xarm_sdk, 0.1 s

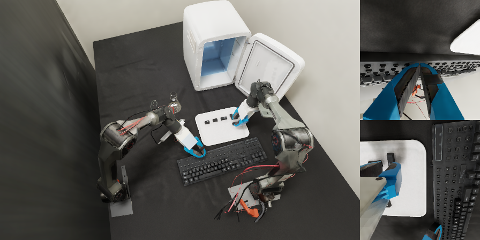R 349 -273 42, 2 0 -100, -99 -15 -2, 24. L 173 -76 31, -40 -56 -73, 64 -74 22, 0. Camera -135 26 955, 48 0 -88, -2 -100 -2
right.set_servo_cartesian([349.1, -272.6, 41.7, -178.6, -0.1, -81.5])
right.set_gripper_position(152)
left.set_servo_cartesian([172.8, -75.9, 31.0, 163.4, 40.3, 29.8])
left.set_gripper_position(0)

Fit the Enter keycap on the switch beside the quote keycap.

right.set_servo_cartesian([350.3, -278.6, 33.3, -179.0, -0.1, -81.4])
right.set_gripper_position(158)
left.set_servo_cartesian([171.8, -72.1, 10.0, 165.9, 39.0, 31.4])
